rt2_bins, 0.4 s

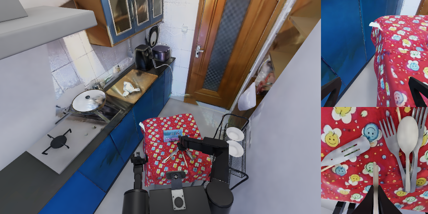R 457 -147 77, -9 2 -100, 16 -99 -3, 6. L 438 241 97, 92 2 -39, 2 -100 0, 99. Camera -116 79 1253, 70 -4 -71, -7 -100 -1

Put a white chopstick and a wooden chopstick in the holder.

0 129 129 131 128 127 128 255 128 128 128 128 128 128 2
